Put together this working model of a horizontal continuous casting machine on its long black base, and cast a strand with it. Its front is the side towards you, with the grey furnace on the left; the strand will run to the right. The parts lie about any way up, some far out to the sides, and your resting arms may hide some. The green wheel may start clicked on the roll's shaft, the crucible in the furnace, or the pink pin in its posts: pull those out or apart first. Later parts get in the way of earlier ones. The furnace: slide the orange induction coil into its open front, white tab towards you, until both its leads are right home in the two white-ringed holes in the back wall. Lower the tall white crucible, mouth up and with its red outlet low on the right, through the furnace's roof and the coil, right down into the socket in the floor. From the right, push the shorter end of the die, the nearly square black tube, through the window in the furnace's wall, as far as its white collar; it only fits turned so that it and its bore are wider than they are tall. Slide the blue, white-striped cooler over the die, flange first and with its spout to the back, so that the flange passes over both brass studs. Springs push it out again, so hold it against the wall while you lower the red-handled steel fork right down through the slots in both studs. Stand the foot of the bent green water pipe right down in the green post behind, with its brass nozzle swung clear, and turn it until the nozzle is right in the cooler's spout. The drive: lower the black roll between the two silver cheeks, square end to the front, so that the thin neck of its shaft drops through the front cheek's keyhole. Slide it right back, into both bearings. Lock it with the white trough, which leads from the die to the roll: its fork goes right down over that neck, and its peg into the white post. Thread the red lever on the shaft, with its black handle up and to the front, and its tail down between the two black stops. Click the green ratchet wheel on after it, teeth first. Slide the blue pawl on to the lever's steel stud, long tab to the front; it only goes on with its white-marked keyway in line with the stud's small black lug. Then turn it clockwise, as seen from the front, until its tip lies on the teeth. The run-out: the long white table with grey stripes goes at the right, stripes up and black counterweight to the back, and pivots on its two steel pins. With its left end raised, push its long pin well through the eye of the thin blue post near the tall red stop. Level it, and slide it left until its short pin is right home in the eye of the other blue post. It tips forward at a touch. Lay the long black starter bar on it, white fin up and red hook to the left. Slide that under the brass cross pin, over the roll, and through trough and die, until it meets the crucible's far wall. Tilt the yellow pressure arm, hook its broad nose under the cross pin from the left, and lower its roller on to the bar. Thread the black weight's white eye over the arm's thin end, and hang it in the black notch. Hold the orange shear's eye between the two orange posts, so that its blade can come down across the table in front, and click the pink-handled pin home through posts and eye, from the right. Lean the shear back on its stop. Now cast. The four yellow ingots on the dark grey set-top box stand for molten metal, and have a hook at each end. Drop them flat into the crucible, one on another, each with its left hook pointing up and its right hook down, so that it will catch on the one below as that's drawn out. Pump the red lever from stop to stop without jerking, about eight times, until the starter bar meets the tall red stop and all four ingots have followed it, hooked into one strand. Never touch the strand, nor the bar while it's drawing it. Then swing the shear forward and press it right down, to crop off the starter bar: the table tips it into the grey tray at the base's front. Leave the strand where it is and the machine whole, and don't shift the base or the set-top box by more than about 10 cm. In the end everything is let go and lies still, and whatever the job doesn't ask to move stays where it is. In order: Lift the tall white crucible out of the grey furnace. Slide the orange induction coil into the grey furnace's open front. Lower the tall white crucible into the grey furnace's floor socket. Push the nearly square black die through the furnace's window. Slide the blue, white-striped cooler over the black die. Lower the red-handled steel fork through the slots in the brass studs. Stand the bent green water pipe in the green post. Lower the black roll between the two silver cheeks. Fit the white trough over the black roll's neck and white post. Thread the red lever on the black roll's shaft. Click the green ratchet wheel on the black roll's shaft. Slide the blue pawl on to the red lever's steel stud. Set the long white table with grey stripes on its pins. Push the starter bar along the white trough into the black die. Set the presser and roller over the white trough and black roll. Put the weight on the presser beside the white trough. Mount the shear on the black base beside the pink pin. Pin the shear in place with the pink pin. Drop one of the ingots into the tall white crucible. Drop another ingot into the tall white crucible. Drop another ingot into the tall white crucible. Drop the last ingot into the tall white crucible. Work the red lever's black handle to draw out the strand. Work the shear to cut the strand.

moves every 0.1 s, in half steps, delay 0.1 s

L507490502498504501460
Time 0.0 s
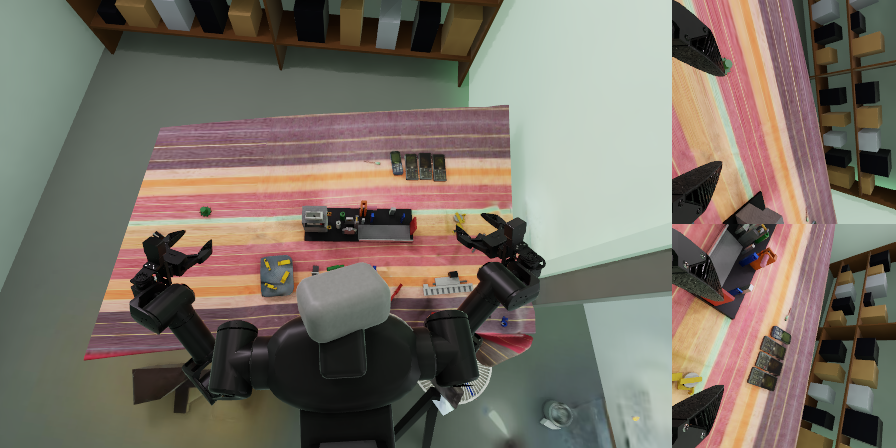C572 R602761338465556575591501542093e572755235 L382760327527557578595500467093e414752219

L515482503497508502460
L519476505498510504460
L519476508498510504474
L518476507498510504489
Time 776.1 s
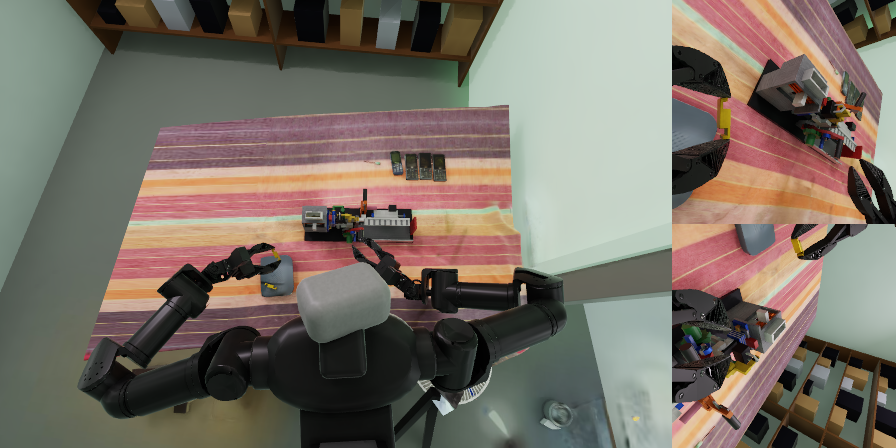C572 R510775321434530569562471572028e623706262 L443786314568563538544506411048e370703219

R514478489491500502500 L522484506507498492490
R514474492491500502500 L522486506507498492490
R514474492491498502500 L523482507507498492490e509520488
R517474492491498502500 L523484507507498492490e510520487
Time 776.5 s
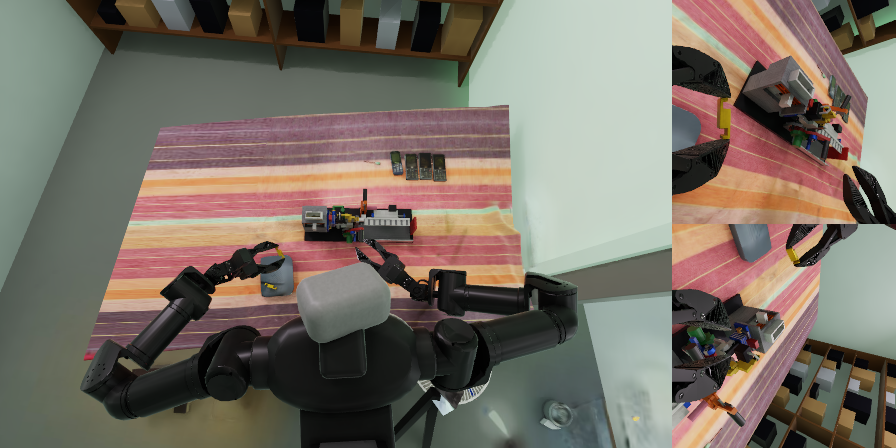C572 R513771319433534566562477575028e626701257 L447783315570558542546508412048e371705218

R518474494491500502500 L523484507507498492490
R515474493491500502500 L523484507507498492490
R511478494494500502500 L518486507505498494490
R509476498494500502500 L519486505508498494490
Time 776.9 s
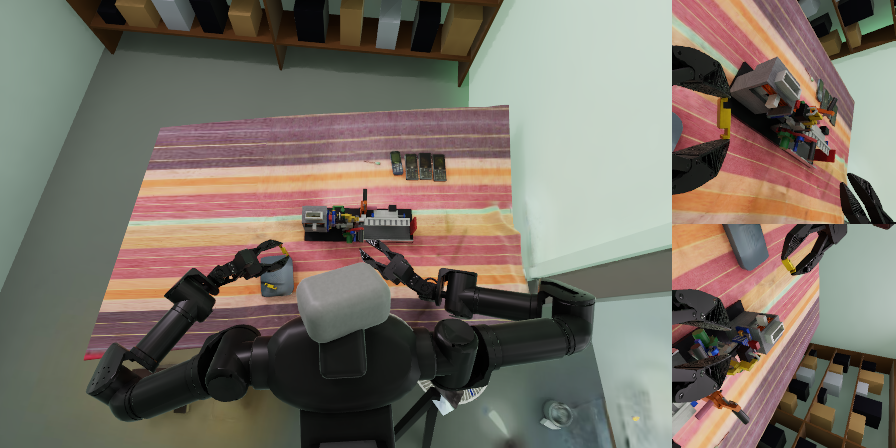C572 R516767317432537563562483576028e629694252 L451781316572552545548509413048e372708216

R508472497491500502500 L520484507508498494490
R507466500492500503500 L525484506507498492490
R507466500492500503500 L524482509508498491490
R507468500491500502500 L525484506508498491490
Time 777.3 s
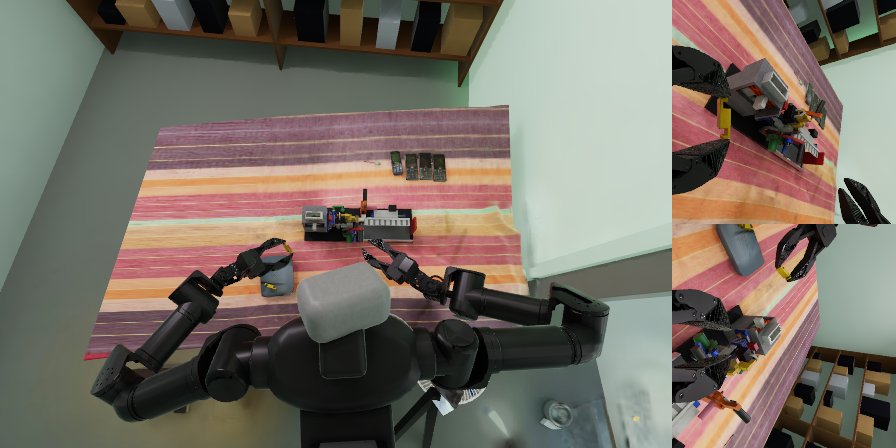C572 R518762315432540561562490577028e630689247 L455778318574547549550511414048e373710215

R507466500491498502500 L522484506507496492490
R507466500492498503500 L520484507507496492490
R507478502 L516488505504498495490
R501480504494500502500 L516488505505498494490
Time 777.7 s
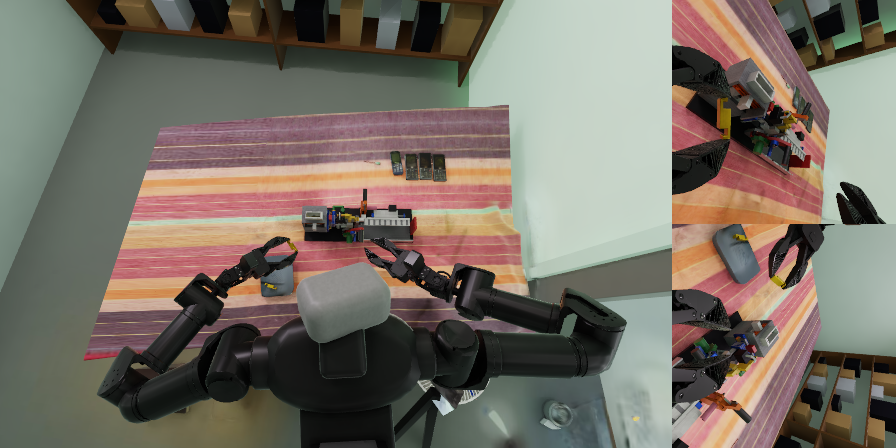C572 R519757315430543557562496578028e631684242 L459775319575541553553513416048e375713214

R496476505490500503500 L520484507507498492490
R494466509491500502500 L526484508508498491490
R495468506491498502500 L524482509508496491490e519530488
R496466508492498503500 L524482509508496491490
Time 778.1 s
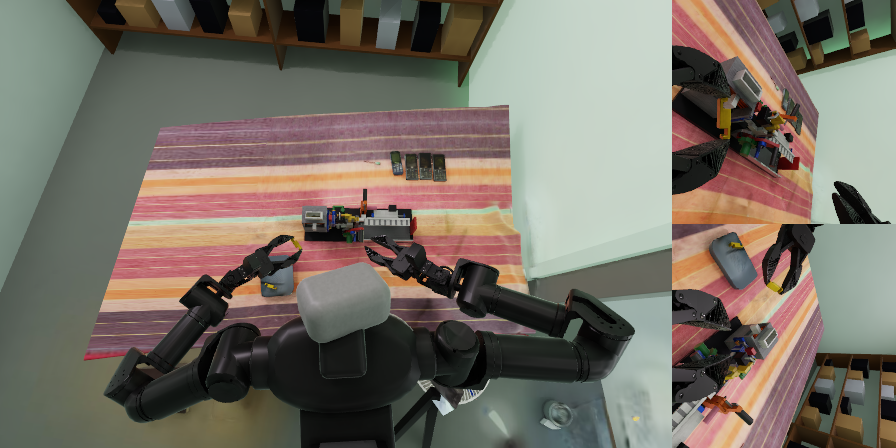C572 R519753315430547554562503578028e631682240 L463772320576534556555514417048e377717213

R497468510491500502500 L524480509508496491490
R496476508494500502500 L519484505505498494490
R491474512495498504500 L519486505505498494490
R488476511491498502500 L523482507510498493490
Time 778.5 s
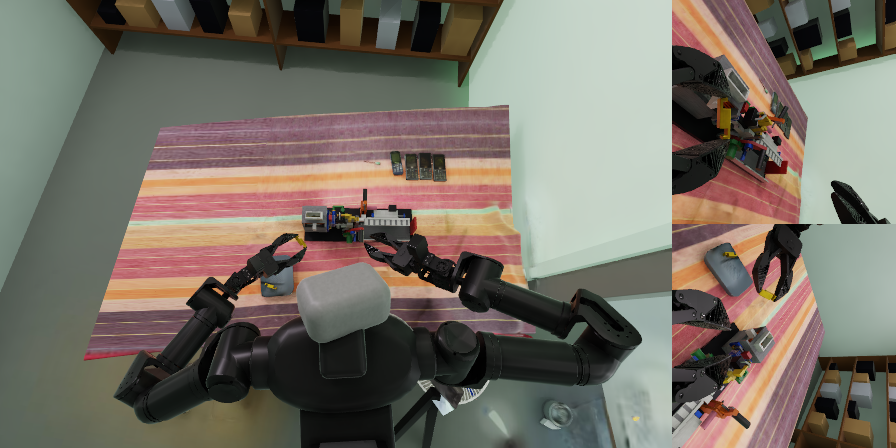C572 R518748316429549550561510578028e631681240 L467769322576528559557515419048e380721211

R488472517491498502500 L526482508508498491490
R486470518492498503500 L524484509508496491490
R487472520492500503500 L523482510508496491490
R486472518491500502500 L524484509508496491490
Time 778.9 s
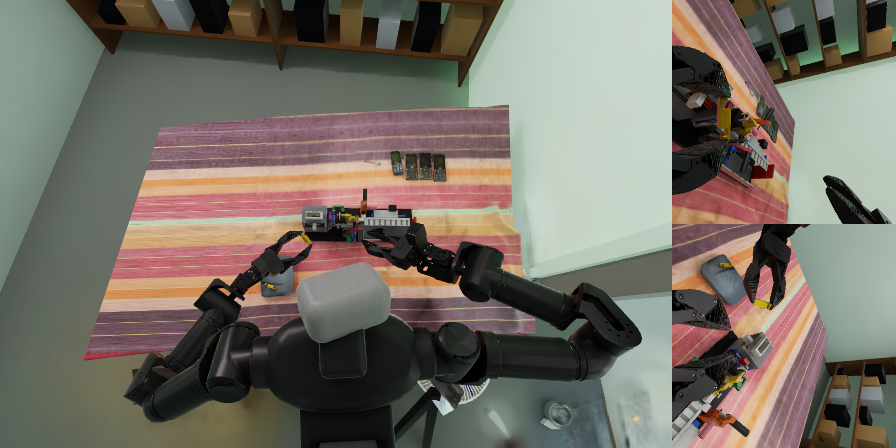C572 R515744318427552545560518578028e631682243 L472766323576520562560516421048e384726210

R491478514 L518488507505498494490
R488482517497500502500 L519488505505498494490
R482492516494500502500 L522484509507498492490
R477494520494500502500 L524482509508496491490
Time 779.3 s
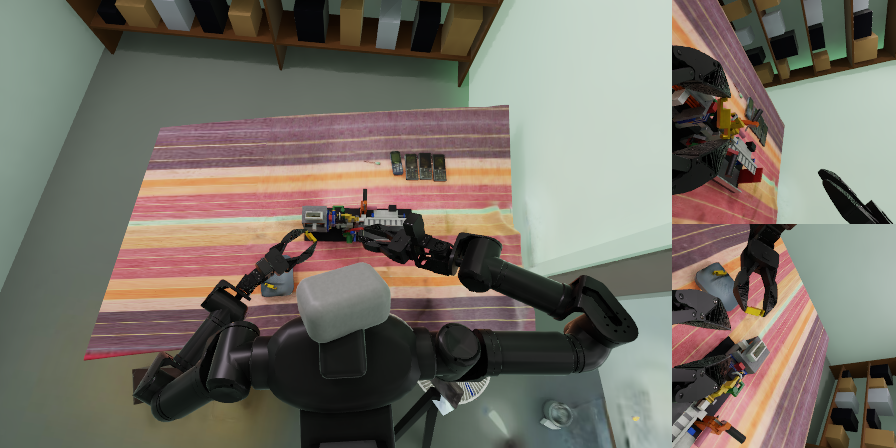C572 R512740320426553542560523577028e630683248 L476763325576513564562517423048e387730210

R477492520494498502500 L523482510508496491490e532530493
R477494520494498499500 L523484507508496491490
R479492521496500501500 L523482507508496491490
R482492516 L518488507505498494490
